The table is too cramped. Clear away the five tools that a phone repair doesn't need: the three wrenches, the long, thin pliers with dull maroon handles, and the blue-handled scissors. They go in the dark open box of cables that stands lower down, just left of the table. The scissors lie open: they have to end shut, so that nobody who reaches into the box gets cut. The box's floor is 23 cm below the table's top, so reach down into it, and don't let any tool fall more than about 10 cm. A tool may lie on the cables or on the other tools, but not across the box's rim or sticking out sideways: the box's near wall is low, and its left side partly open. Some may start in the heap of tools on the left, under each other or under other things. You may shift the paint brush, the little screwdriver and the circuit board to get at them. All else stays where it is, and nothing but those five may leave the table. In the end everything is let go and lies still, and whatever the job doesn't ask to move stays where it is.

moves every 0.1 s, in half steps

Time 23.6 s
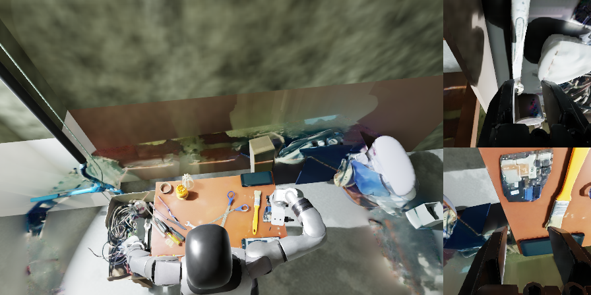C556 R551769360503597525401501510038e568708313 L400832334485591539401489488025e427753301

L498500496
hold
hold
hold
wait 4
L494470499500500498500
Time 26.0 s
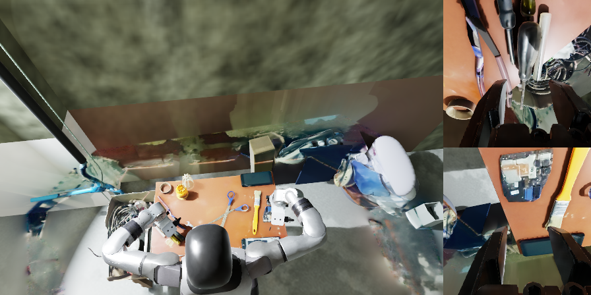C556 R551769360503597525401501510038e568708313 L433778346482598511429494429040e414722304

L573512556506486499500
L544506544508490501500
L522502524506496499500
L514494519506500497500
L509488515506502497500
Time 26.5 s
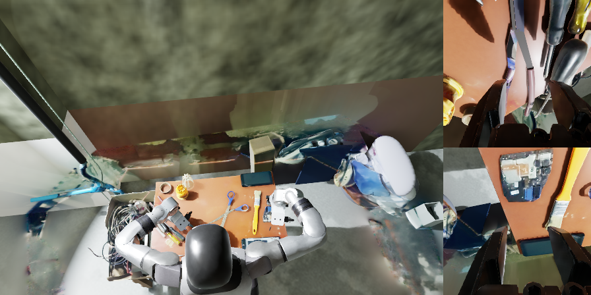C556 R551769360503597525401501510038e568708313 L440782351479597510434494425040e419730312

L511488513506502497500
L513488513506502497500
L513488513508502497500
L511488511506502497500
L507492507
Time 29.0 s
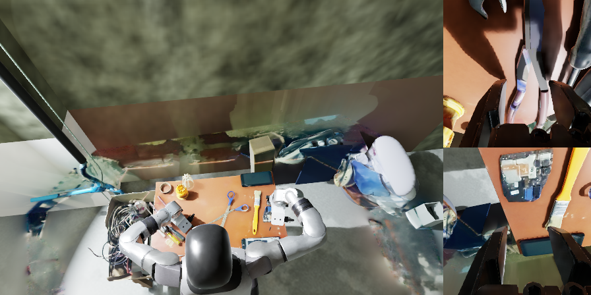C556 R551769360503597525401501510038e568708313 L442791353481597514433497426035e421733313

L497504494498500500460
L497504492498500500472
L497504494498500500472
L497504494498500500472
L497480494
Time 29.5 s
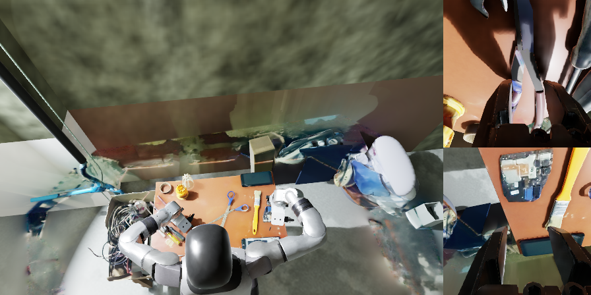C556 R551769360503597525401501510038e568708313 L441791353481597514433497425029e421733313

L497454494
L502428498
L509410513506502497490
L509434511506502497490
L509464509
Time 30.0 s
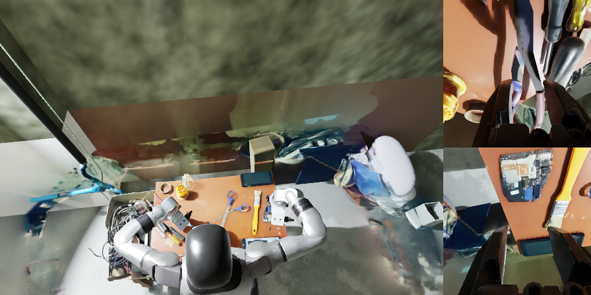C556 R551769360503597525401501510038e568708313 L440780351480597511434494425029e419728313

L507484509
L505488512506500497490
L505488512506502497490
L505488512506502497490
L503490510
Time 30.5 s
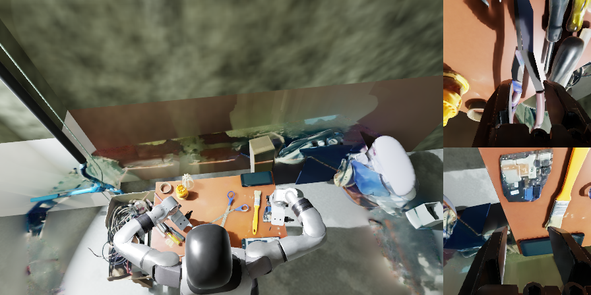C556 R551769360503597525401501510038e568708313 L441778351480597511433495426029e419727312

L503494506
L500496504
hold
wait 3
L475490488503490492490
L452480476505482484490
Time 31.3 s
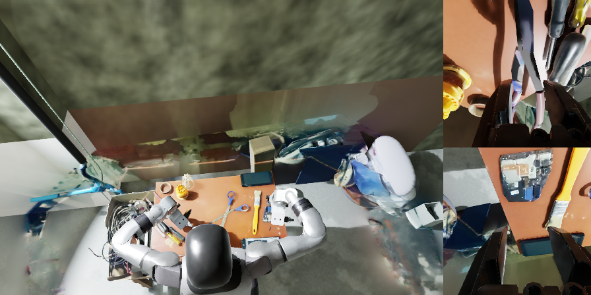C556 R551769360503597525401501510038e568708313 L438777351482598513436499423029e417725309

L414472455508482479490
L407472448514492473490
L392486439517518486490
L401502443520542494490
L409524446521564512490
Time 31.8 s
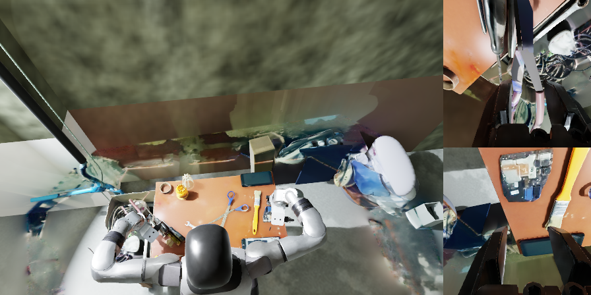C556 R551769360503597525401501510038e568708313 L415773340492596526431514429029e413709289

L411540442518570522490
L421562443518574526490
L419576445518570526490
L434604456512556521490
L451628464506546518490
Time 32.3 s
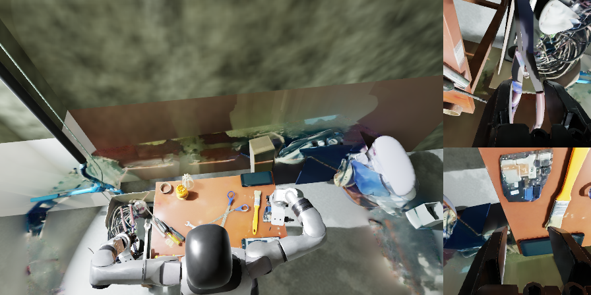C556 R551769360503597525401501510038e568708313 L402790331498590543405511472029e413711287

L467644471497530514490
L465644471491520517490
L469630473489514517490
L475620470487512517490
L481604470490512519490e541602510
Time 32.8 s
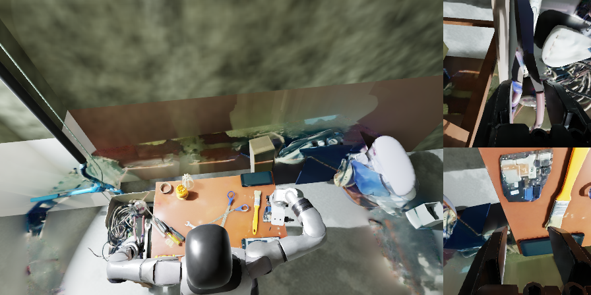C556 R551769360503597525401501510038e568708313 L403820331500591542401507486029e416738294

L487596471492512519490e555600511
L486572475493510517490
L482554479495508516490
L474526478495504514490
L476510478495504510490
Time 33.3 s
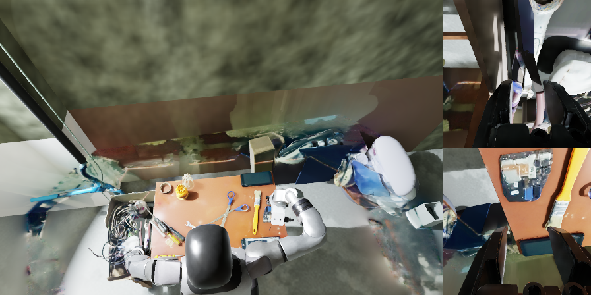C556 R551769360503597525401501510038e568708313 L404833330496591542401501490029e427754297

L482500478493504507515
L490502481494504505515
L490502481494504505513
L496508478492504505500
L494506480492502503500
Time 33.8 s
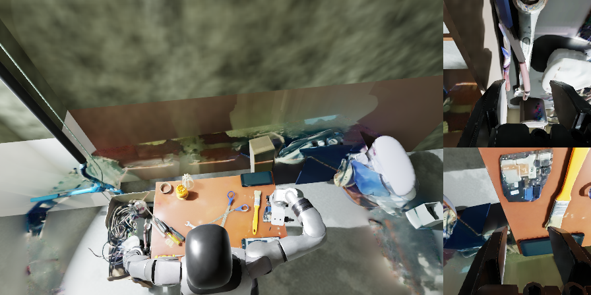C556 R551769360503597525401501510038e568708313 L402832329495591541400499491042e427754297

L499506484
L497502490
L499502494
hold
hold
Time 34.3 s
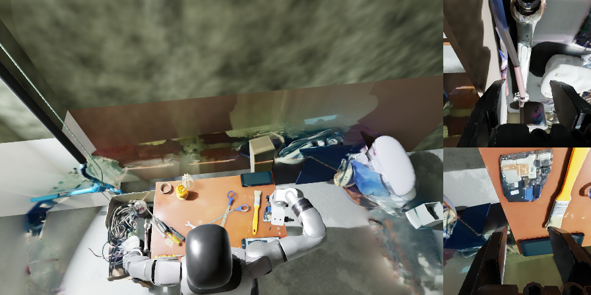C556 R551769360503597525401501510038e568708313 L402833327495592539400498491042e426753296

hold
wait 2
L494472501
L490442499
L494398505499496494500
L517382513499490486500
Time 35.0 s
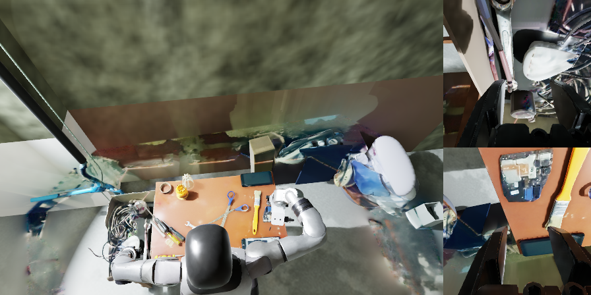C556 R551769360503597525401501510038e568708313 L396820326491592537401494490042e416739293

L518364519495480484500
L524362524494474480500
L528360526492468479500
L530360523490466479500
L559374527490464475500
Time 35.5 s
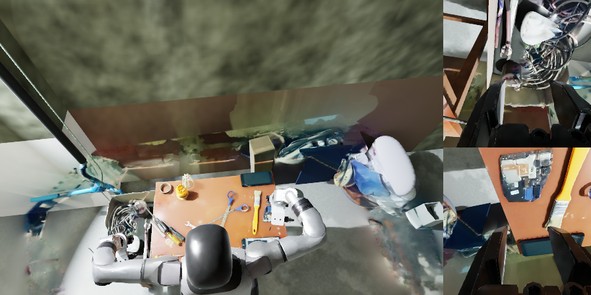C556 R551769360503597525401501510038e568708313 L396789330492595530405501469042e412713289

L585392527490464473500
L625426529491466469494
L647450531495468468494
L663470530495468468492
L663476532494466472495
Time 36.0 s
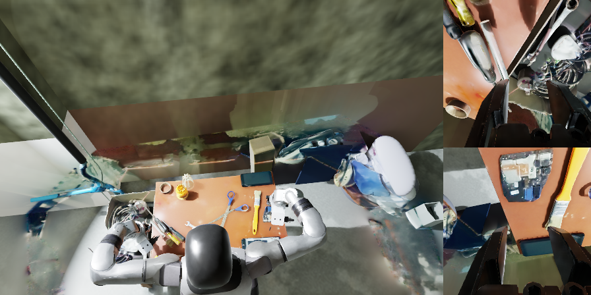C556 R551769360503597525401501510038e568708313 L421777334502598521418514444034e413709289

L665482528484462473495
L663484522475460472500
L658486514461454469500
L651488507453450470500e531608600
L635500504458456474500e546596594
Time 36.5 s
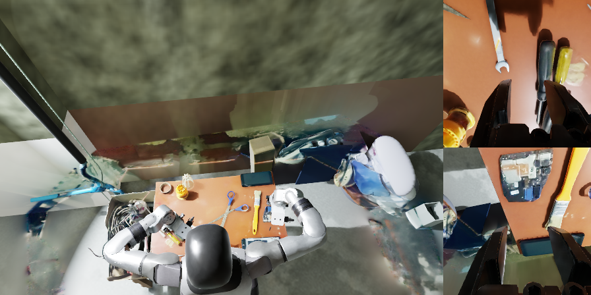C556 R551769360503597525401501510038e568708313 L457777338520598498441511420031e415726305

L617508510470464481500
L576510515487478491500
L555514511496490496500
L525504512
L515494511506500497500
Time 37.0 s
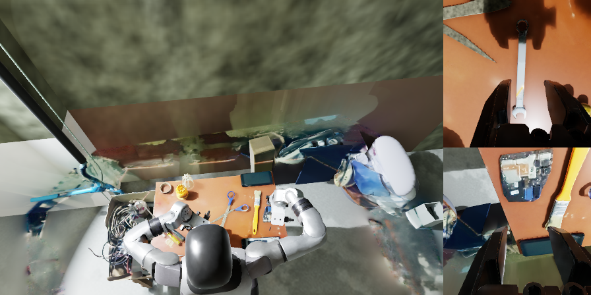C556 R551769360503597525401501510038e568708313 L471781338526596489453502412031e424736315

L507488511508500497500
L509488509508500497500
L509488509508502497500
L511486509506502495500
L509486507506502495500
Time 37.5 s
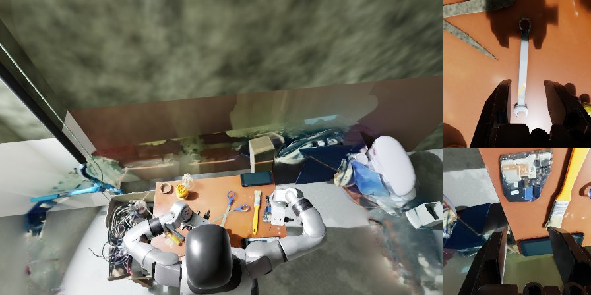C556 R551769360503597525401501510038e568708313 L471781339526596491453504412031e424736316

L507490505
L504494502
hold
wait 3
L500522500
L500544502
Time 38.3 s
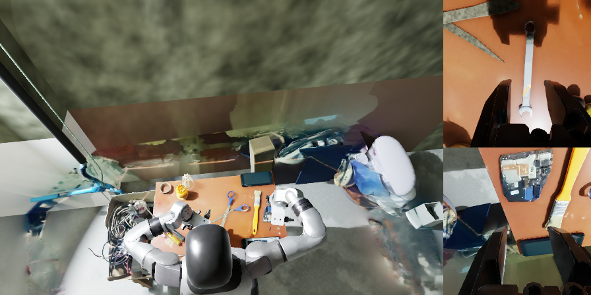C556 R551769360503597525401501510038e568708313 L472781339528596493453507412031e424736315

L498556502
L496552502
L496540500
L496534498
L498522498
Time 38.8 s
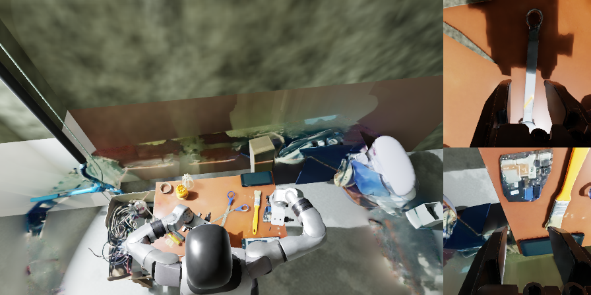C556 R551769360503597525401501510038e568708313 L472790340528596493454507412031e425740314

L498512496
L498506496498502502470
L498506496498502502470
L498506496498500502484
L498506496498500502492
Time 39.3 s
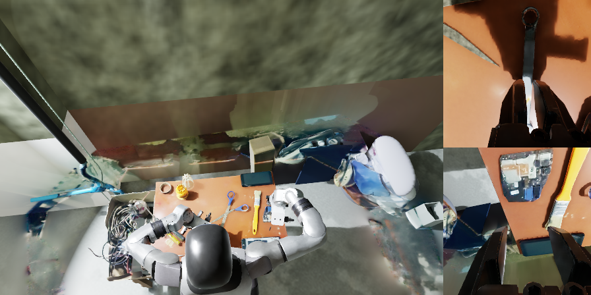C556 R551769360503597525401501510038e568708313 L472790340527596493453507412008e425740315

L498504496498500502493
L498504496498500500493
L498484496
L498462496
L500436498
L504422500
L504446500
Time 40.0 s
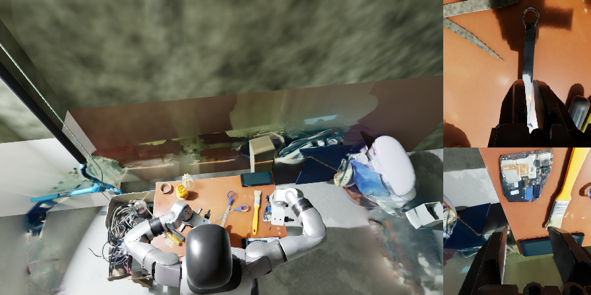C556 R551769360503597525401501510038e568708313 L471781340526596493453506412008e424736316

L504474498e497480506
L502492500e498488504
hold
hold
hold
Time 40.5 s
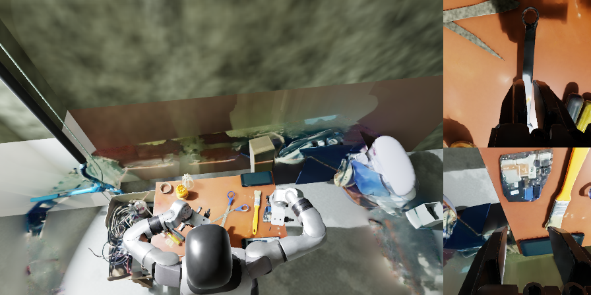C556 R551769360503597525401501510038e568708313 L472779340527596492453506412008e424734316

hold
hold
hold
hold
L477496494507514507493
L453492488511526515493
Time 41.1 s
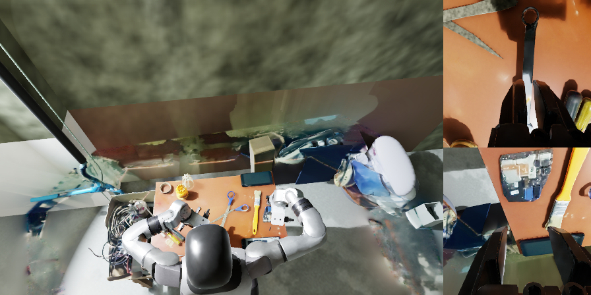C556 R551769360503597525401501510038e568708313 L469779339525597493450506414008e422732314

L412488478520546526493
L391486471527562532493
L371486467529566534493
L372488465529566530493
L369490469524558526493
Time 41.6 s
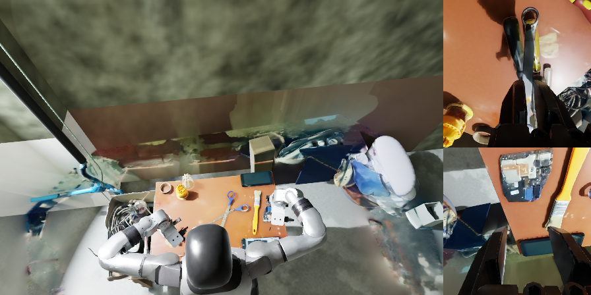C556 R551769360503597525401501510038e568708313 L442775334501600508420506441008e413717298

L371492473520552522493
L366498478514542519493
L357502476510532519493
L353516475508524519493
L351524473506520522493
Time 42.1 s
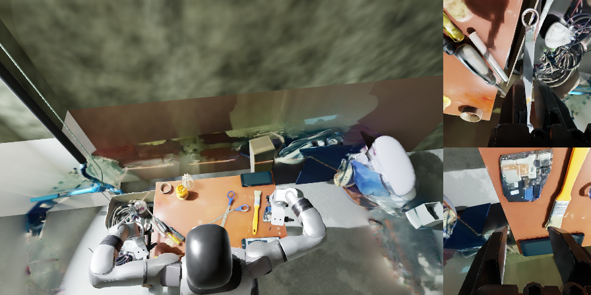C556 R551769360503597525401501510038e568708313 L414775331493597523406501466008e414705286

L373556477504518518493
L394582481501518514493
L431616488501516506493
L453632490498514504493
L467640491496514502493
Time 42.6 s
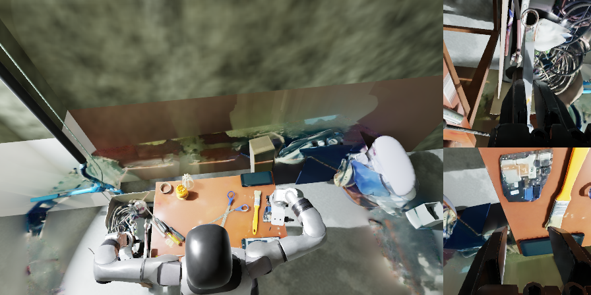C556 R551769360503597525401501510038e568708313 L402797331496596527402502479008e412718291

L467640489496512502493
L467626487495510508493e522616526
L466612483495508514493e534606523
L469590487496506520493
L473578492496506524493
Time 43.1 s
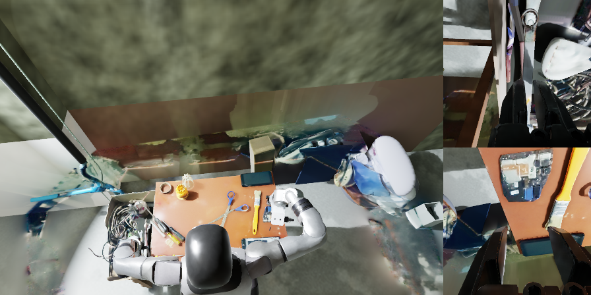C556 R551769360503597525401501510038e568708313 L403822332498596527401502486008e417740298

L476564484492504525493
L478550482492502523493
L472526480494502519493
L474510480495502514493
L474500482495502510515
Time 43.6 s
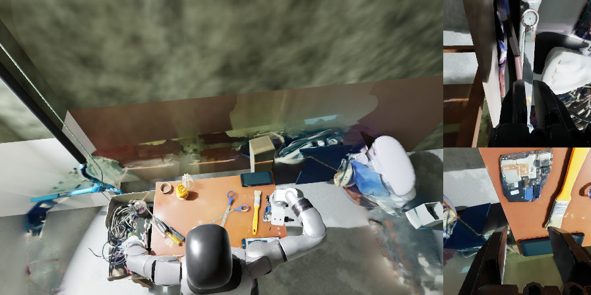C556 R551769360503597525401501510038e568708313 L402831332489596526401492487009e425750302

L484500483495502507515
L484502481494502505512
L486502481494502505500
L487502485495502507500
L493502491
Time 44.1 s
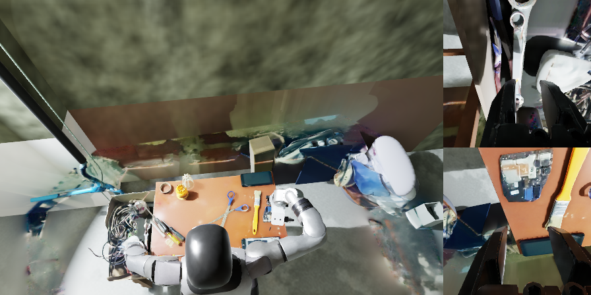C556 R551769360503597525401501510038e568708313 L401831331487596525401489488022e425750302

L497500494
L500500496
hold
hold
hold
L496474498502500496500
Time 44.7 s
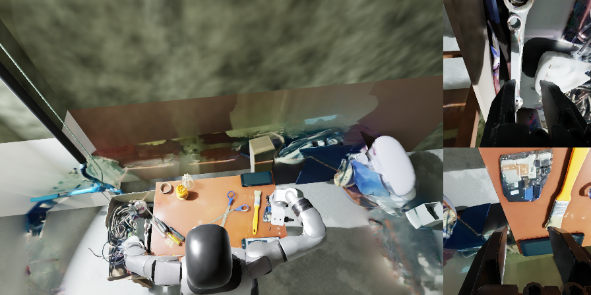C556 R551769360503597525401501510038e568708313 L400831330486596524401488488022e423748301

L490444499
L492402503501496488500
L509382509498494482500
L513364511496490476500
L521362514494486474500
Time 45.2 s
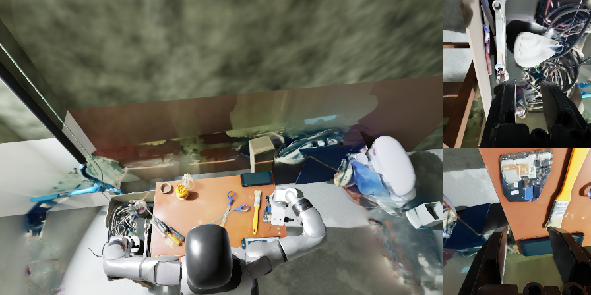C556 R551769360503597525401501510038e568708313 L394807329489597521402493484022e413728295

L527362512492486475500
L533362511492488475500
L564380514494502478512
L590398518497514484512
L627434523501530492520
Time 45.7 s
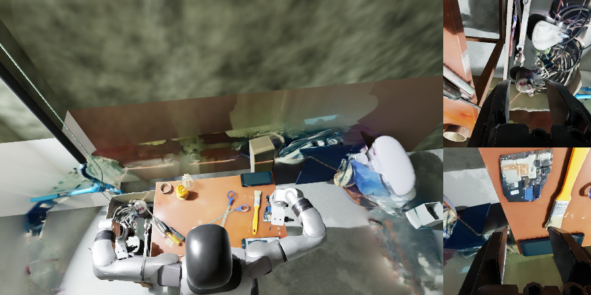C556 R551769360503597525401501510038e568708313 L404780332501599516402503483036e412712292

L645456527508540497514
L657474532512546499521
L660476536514548501514
L658478540514548499518
L658480538514546499512
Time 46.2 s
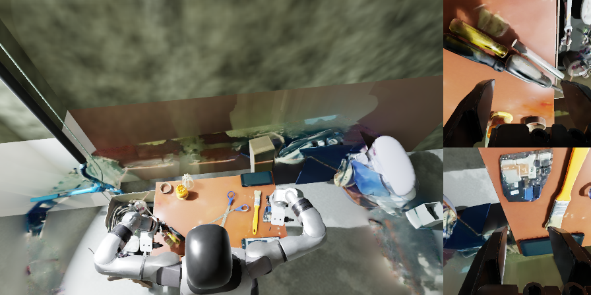C556 R551769360503597525401501510038e568708313 L435776338505598521401502517067e413714297

L652482541514544499514
L648484541512540497508e535570597
L642490544510538497508e555566604
L641488552510536495500
L632488563512532497500
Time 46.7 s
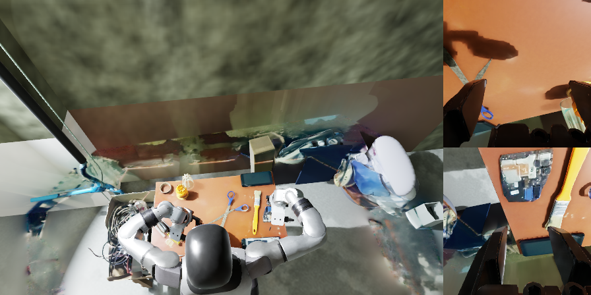C556 R551769360503597525401501510038e568708313 L469775348515596525412501548081e424727319

L630496559508532497500
L628500563510530495500
L626500565510530495500
L618508560508522495500
L607516553506516497500
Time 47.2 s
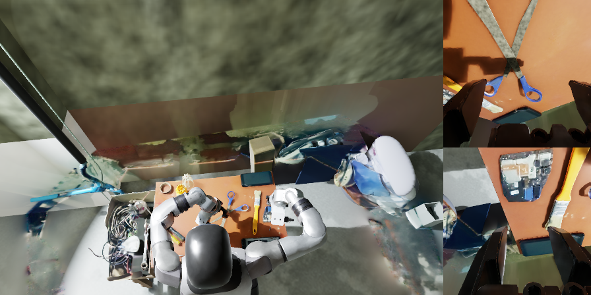C556 R551769360503597525401501510038e568708313 L497778359522595524425501566081e447729333

L576518541506506497500
L553514531e562502503
L528502520
L519492512
L515484507
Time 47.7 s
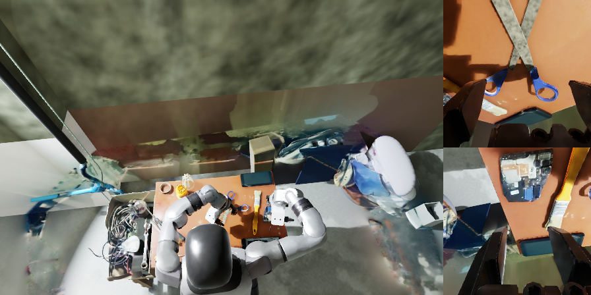C556 R551769360503597525401501510038e568708313 L504782363521595525426499567081e458730334

L516484503501502494500
L518484500501502494500
L518484500501504494500
L516486501
L510490499
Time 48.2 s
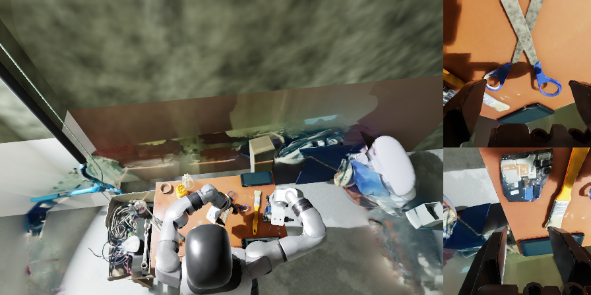C556 R551769360503597525401501510038e568708313 L505781363523594525426500568081e459730334

L504496500
hold
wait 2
L502520502502496500500
L502542502500494500500
L502552502500494502500
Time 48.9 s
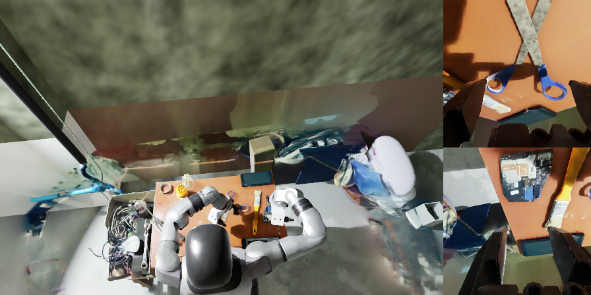C556 R551769360503597525401501510038e568708313 L506783363524594525426501567081e459731334

L500550504500494502500
L498542502
L496536502
L496522500
L498512500
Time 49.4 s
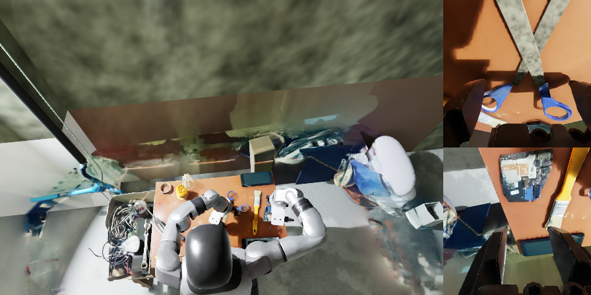C556 R551769360503597525401501510038e568708313 L507790364523594526424501565081e461734333

L500508498
L498506498
L498506498
L498506496
L498506496
L498506496
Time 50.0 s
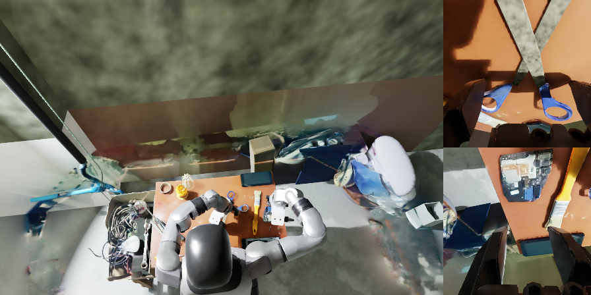C556 R551769360503597525401501510038e568708313 L507790364523594527424500565081e461734333

L498506496500500502460
L498506496498500502460
L497506494498502502460
L496504496498500502460
L496504496498500502464
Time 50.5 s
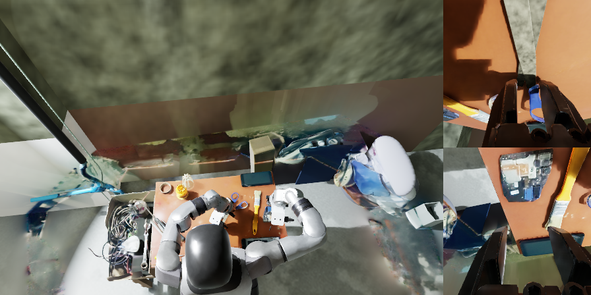C556 R551769360503597525401501510038e568708313 L507790364524593527424501565015e461734333

L496504496498500502480
L496504498498500502491
L496504498498500502491
L496504498498500502491
L496482498
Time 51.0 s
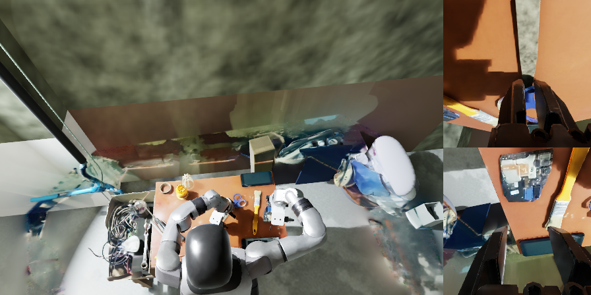C556 R551769360503597525401501510038e568708313 L507790364523594527424500565010e461734333

L496460496
L500436498
L510420499
L508444497
L506470497
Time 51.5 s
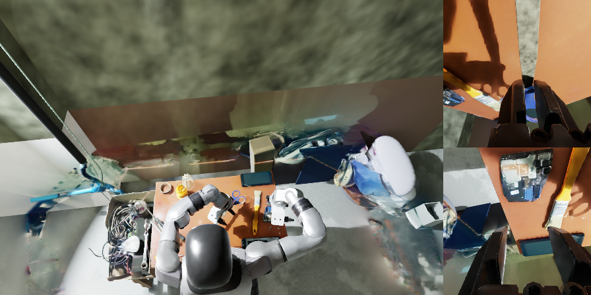C556 R551769360503597525401501510038e568708313 L506781364521594526424499565010e460730334

L506488499
L504490502
L504490504
L504490504
L504492502
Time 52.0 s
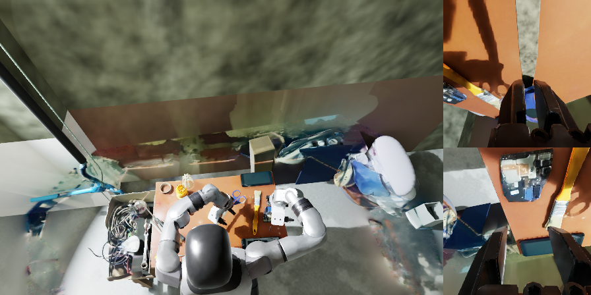C556 R551769360503597525401501510038e568708313 L506780364522594526424500565010e460730334

L502496500
hold
hold
hold
L473496490499492494491
L444492479497486490491
